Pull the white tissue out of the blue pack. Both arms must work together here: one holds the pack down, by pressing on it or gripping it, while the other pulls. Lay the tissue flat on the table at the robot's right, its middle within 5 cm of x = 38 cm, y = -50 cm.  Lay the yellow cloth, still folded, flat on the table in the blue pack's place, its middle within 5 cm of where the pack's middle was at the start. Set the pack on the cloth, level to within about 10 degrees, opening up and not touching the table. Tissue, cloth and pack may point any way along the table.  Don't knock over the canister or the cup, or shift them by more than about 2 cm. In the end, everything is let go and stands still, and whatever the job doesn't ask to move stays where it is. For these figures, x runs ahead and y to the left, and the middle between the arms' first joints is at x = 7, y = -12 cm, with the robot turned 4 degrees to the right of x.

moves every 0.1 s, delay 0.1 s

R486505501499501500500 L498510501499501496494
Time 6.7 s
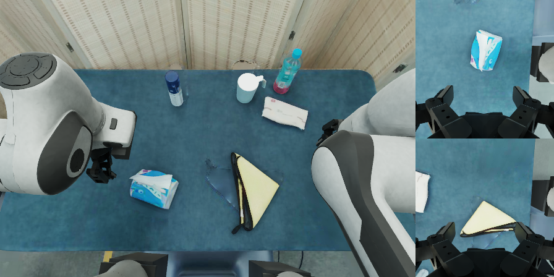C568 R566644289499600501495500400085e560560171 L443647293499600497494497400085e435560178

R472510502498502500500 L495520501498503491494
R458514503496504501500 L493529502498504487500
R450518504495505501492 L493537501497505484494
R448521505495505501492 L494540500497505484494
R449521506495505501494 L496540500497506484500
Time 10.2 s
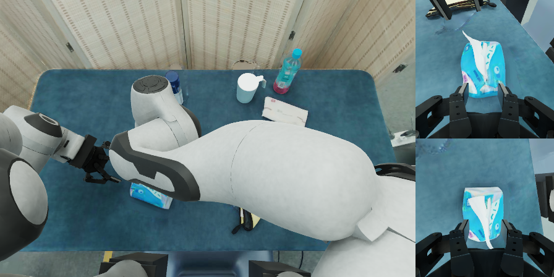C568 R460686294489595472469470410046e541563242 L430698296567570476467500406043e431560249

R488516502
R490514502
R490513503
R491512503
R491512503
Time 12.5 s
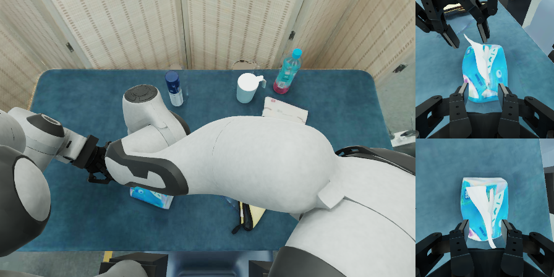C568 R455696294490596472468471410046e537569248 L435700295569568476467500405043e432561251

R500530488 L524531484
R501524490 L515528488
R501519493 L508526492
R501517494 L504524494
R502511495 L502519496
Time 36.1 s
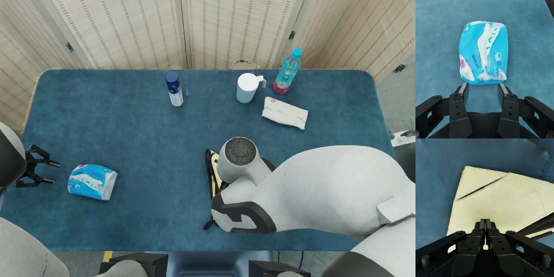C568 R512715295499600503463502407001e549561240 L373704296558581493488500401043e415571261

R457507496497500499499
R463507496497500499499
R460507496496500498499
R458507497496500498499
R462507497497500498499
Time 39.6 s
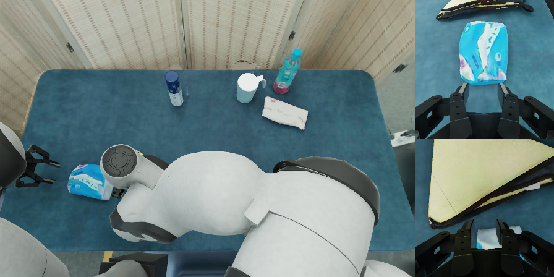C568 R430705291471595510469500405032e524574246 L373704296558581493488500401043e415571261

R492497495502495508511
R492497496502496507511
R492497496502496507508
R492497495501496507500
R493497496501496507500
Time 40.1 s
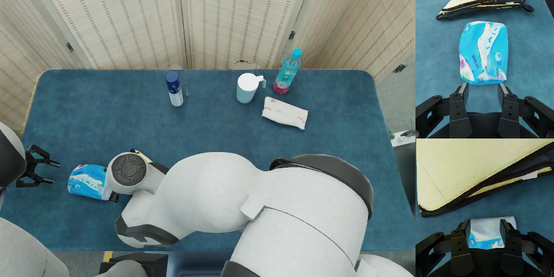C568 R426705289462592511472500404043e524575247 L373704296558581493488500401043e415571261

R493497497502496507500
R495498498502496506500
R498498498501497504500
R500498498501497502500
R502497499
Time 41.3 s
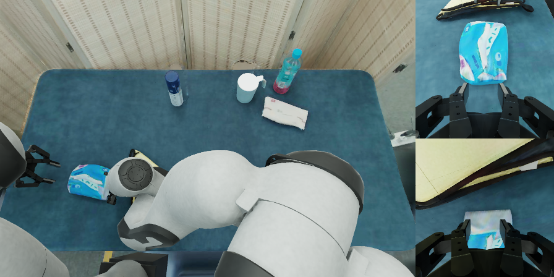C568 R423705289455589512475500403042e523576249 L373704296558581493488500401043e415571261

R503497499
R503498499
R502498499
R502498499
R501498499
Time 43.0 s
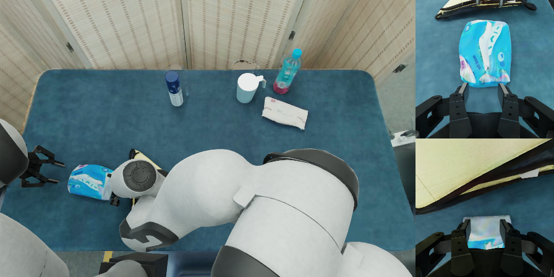C568 R424709287455589511476500403042e522579251 L375709297559580493487501401043e414574264

R490521506 L496524501
R489518506 L496521501500501502500
R489516507 L497518501
R489515507 L497517501500501502500
R488513507 L499515500
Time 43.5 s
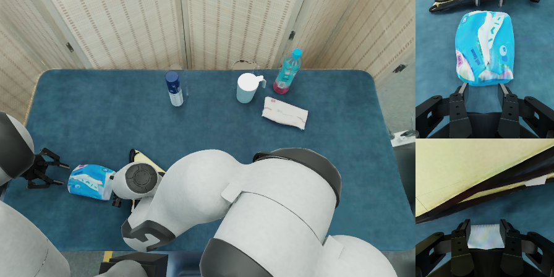C568 R424714288455589510476499403042e519582252 L376714297559580492486500401043e413577267

R487512507 L500514500
R488510506 L499512500
R490508505 L498510500
R491507505 L497509500
R493506505 L497508500
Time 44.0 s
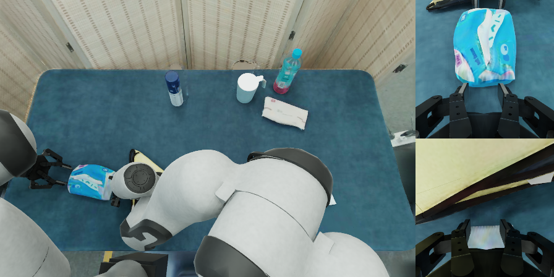C568 R422716288455589510476499403042e518584253 L376716297559580491485500401043e413578267

R493506505 L498507499
R493506505 L498506500
R493506505 L498505500
R493506505 L498505500
R493506505 L498505500
R494506504 L498505500
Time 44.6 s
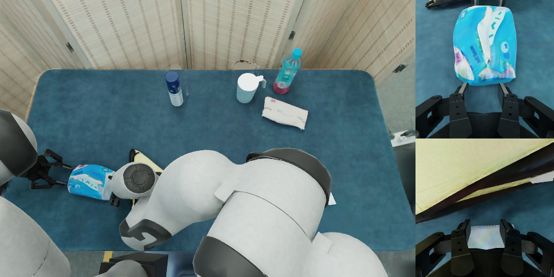C568 R421716288455589511476500403042e517584253 L376717297559581491485500401043e413578268

R496505503 L499504500
R498503502 L500503499
hold
hold
hold
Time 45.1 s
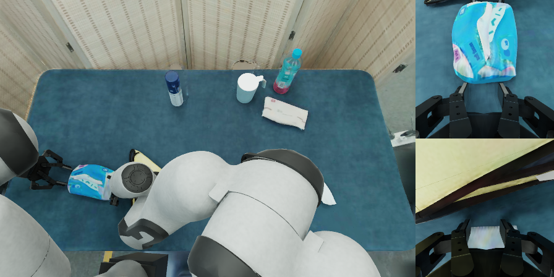C568 R420718289455589511476500403042e515586253 L376718297558581491485500401043e413578268

hold
R497499500 L503500500
R494499501 L506500499
R492499501 L509500498
R490500501 L512499497
R491501501 L513499497
R491502502 L513497497
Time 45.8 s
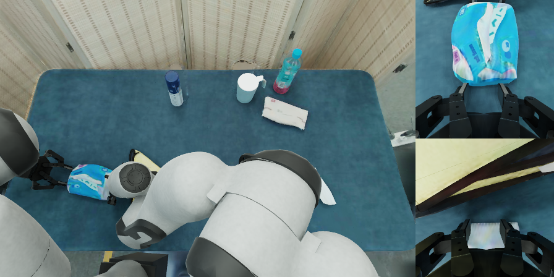C568 R418717290454588512476501403042e515586252 L376719297558581491485500401043e413578268

R493501501 L512497497
R495501501 L512497497
R496501501 L512497497
R497501501 L512497497
R497498501 L512494497
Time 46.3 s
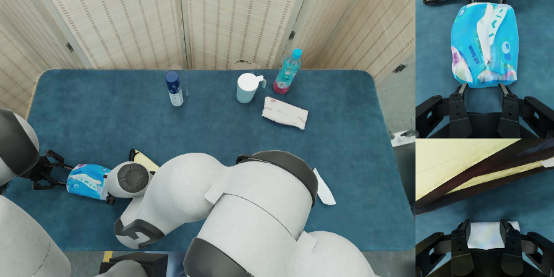C568 R417717290454588512476501403042e514587252 L376719297557582492485500401043e414578268

R497495501 L512492497
R496487501 L511484497
R496479501 L511476496
R496467501 L510466495
R496457500 L509458494
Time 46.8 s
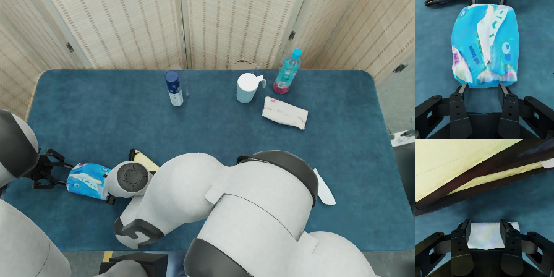C568 R417716290455589512476501403042e515585252 L377716298556583493485502401043e415575266

R497452499 L509454493498500498500
R498451497 L511454492497500497500
R500461496 L513465491497500496500
R502472495 L514476490496500496500
R502482494 L514486489496501496500
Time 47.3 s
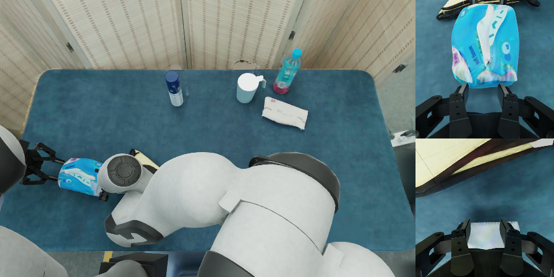C568 R416705291455589512476501403042e518580249 L376704299555584495486503401043e417569259

R501488494 L513491489495501496500
R500489495 L512493489495501496500
R499489495 L511493490495501496500
R498488496 L510492490496500496500
R498488496 L510492491496500496500
R498488496 L510492491496500496500
R498487496 L510492491496500496500
R498487496 L510492491496500496500
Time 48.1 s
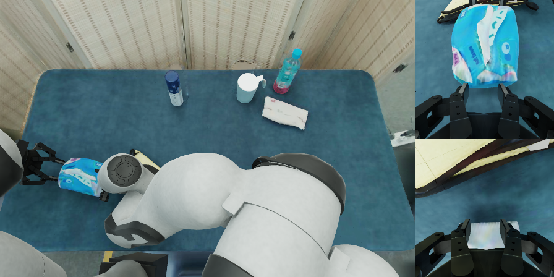C568 R417705291456589512476501403042e519579249 L377704298555583495485503401043e417569258

R498488497 L510492491496500496500
R498489497 L510493492496501497500
R498490498 L509493493496501497500
R497490498 L509493493496501497500
R497490499 L509493494496501497500
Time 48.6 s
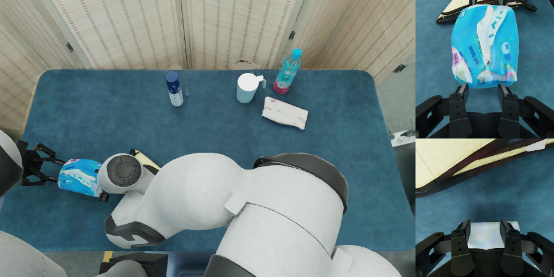C568 R417705290456589511476500403042e520578249 L377704298556583494485502401043e417568258

R497489499 L509493494497500497500
R497489499 L509493494497500497500
R497489499 L509493494497500497500
R497489499 L509493494497500497500
R497489499 L509493494497501497500
R497490499 L509493494497501497500
R497490499 L509493494497501497500
R497490499 L509493494497501497500
R512490497 L524493492497501497500
R527489496 L539493491497501497500
R528489496 L540494491497500498500
R535488496 L547494490497500499500
R538487494 L550494490
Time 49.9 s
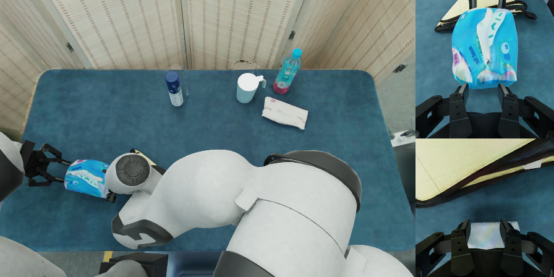C568 R425705290457590510476500403042e524576249 L385704297557582492485501401043e419566256

R531487494 L543495490
R535487494 L546495490
R537486494 L549495490
R530486495 L542495491
R534487495 L546495491
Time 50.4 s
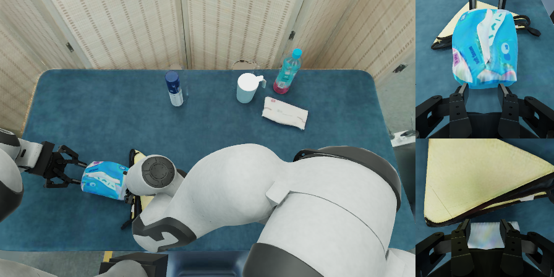C568 R439705288457590510476499403042e532572250 L399703295557582491485500401043e424562250

R537487495502500502500 L549495491
R530487496502500502500 L542496492
R534487496502500502500 L546496492
R537487497503500503500 L549496492
R530487498503499503500 L542497493
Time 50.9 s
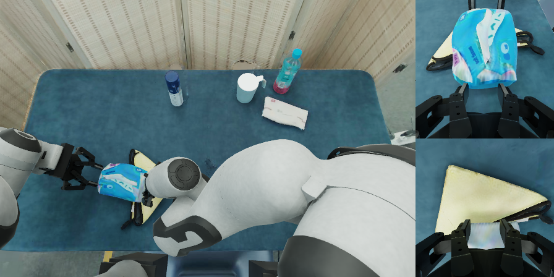C568 R453705286457590509475498403042e541569250 L412703294557582491484500401043e427559243

R530491498503499502500 L541500494
R528495498503499502500 L540504494
R522501498503500502500 L535510495
R518507498502500502500 L531515495
R509509499502499502500 L521517496
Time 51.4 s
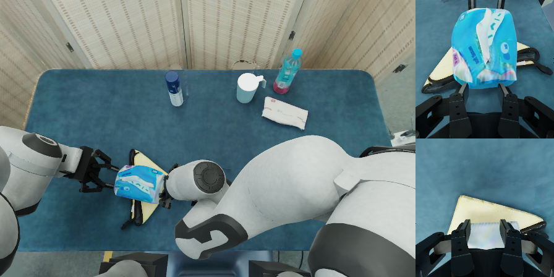C568 R465707285457590510475499403042e547568251 L425705292557582492485500401043e429557241

R501510500502499503500 L513518497
R495511501502499503500 L507520498
R491513501502499503500 L504521499
R490509501501500503500 L503517500
R489505502501500503500 L502513501
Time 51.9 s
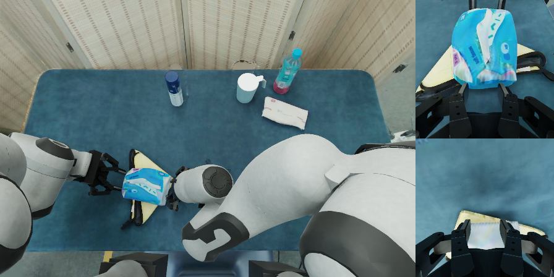C568 R468712284457590510476500403042e546569253 L428710291557582492487500401043e430559244

R494500503501500503500 L497507504
R499496503501500503500 L492504507
R504494503501500503500 L488501508
R509494501 L483500509
R513483498 L479488509
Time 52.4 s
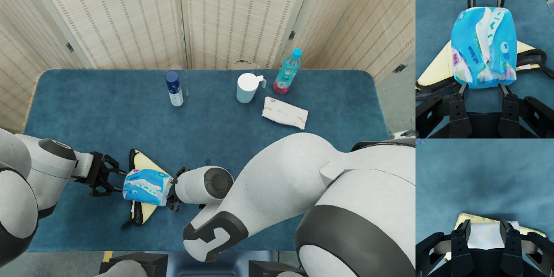C568 R469712285456589511475500403042e548569254 L427711291557582492486499401043e430559245

R516472494 L475476509
R520459492 L472460510
R526451490 L471447512
R531444489500501496500 L472435513
R535442488500502494500e569472438 L473428512502498500500
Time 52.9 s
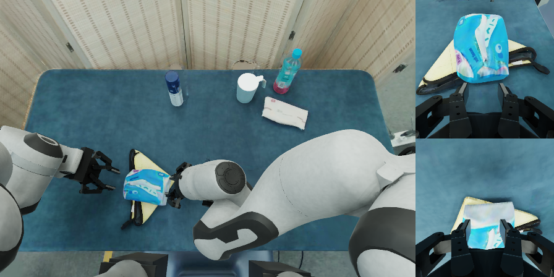C568 R470697286450586510477499403042e561565249 L421701292557581489483498401043e428557239

R531459488500502493500e553479449 L478444509502497500500
R527474489500502494500e537486461 L483462506501497500500
R523487492500502494500e523490472 L487480503
R518499492499502495500 L489492501
R512505490498502496500 L489497500
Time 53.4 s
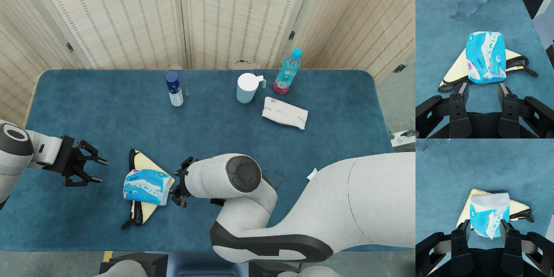C568 R476685286452587512477501403042e575560238 L419688294559581492484501401043e426554225

R509507489498501496500 L488498500
R508507490498501496500 L488498501
R508508491498501497500 L488497501
R509508492498501497500 L488497501
R509508492498502497500 L488497501
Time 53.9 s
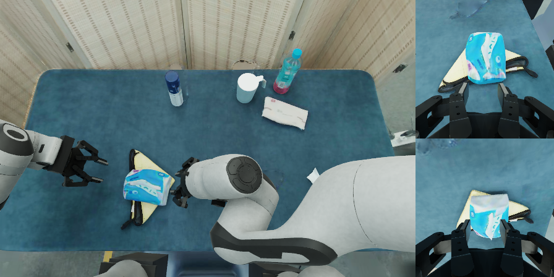C568 R476685285453587512477501403042e576560237 L419688294559580492484501401043e426554225

R509508493498502497500 L488497501
R509508493498502497500 L488497501
R509507493498501497500 L489497502
R509507493498501497500 L491497503
R508507493498501497500 L494498503
R508507493498501497500 L496499502
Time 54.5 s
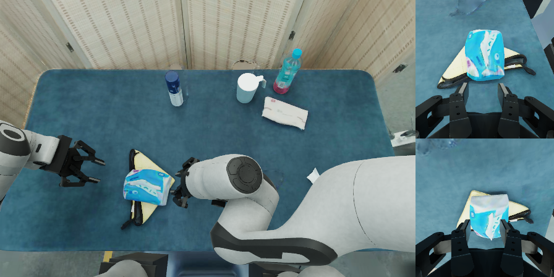C568 R476685285453587512477501403042e576560237 L417687294558581491485500401043e426554225

R508507492498501497500 L497499502
R508507492498501497500 L497500501
R508507492498501497500 L498500501
R508507492498501497500 L498501501
R508507492498501497500
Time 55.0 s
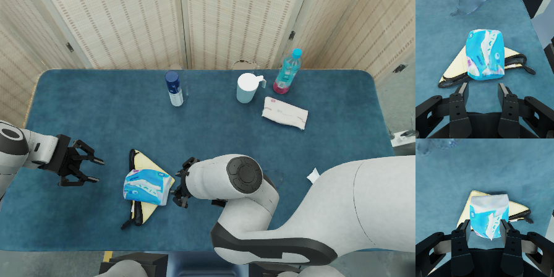C568 R476685284453587512477501403042e576560237 L416687294558581491485500401043e426554225

R507506494499501497500
R505504496
R503503498
R501502500
hold
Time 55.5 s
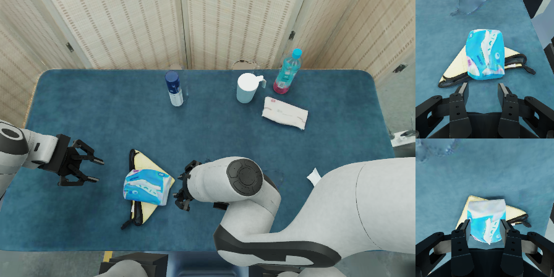C568 R477686283454588511476500403042e576560237 L416687294558581491485500401043e426554225

hold
hold
hold
hold
hold
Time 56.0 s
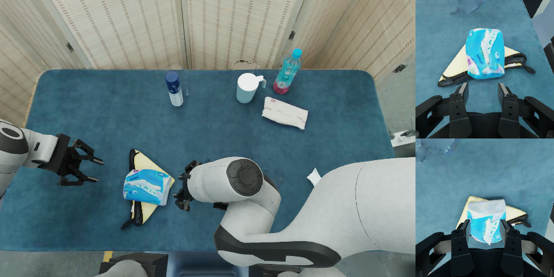C568 R478687283455589511476500403042e576559237 L416687294558581491485499401043e426554226

hold
hold
hold
hold
hold
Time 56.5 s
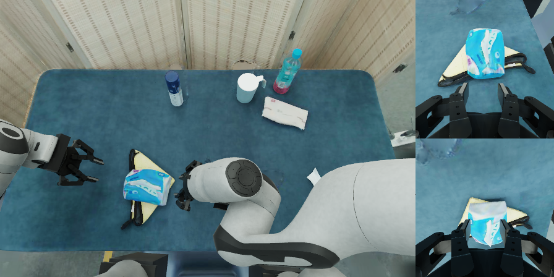C568 R478687283456589511476500403042e575559236 L416687294558581491485499401043e426554226

hold
hold
hold
hold
hold
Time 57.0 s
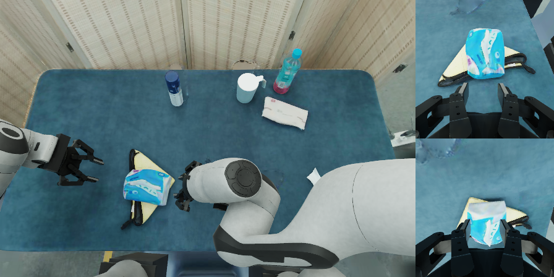C568 R478687283456589511476500403042e575559236 L416687294558581491485499401043e426554226

hold
hold
hold
hold
hold
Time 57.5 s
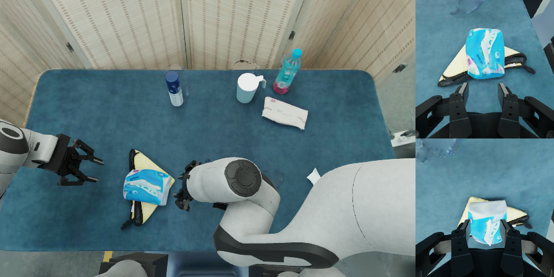C568 R478687283456589512476501403042e575559236 L416687294558581491485499401043e426554226

hold
hold
hold
hold
hold
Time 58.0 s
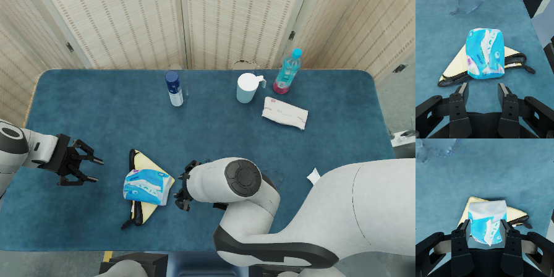C568 R478687283456589512476501403042e575559236 L416687294558581491485499401043e426554226

done
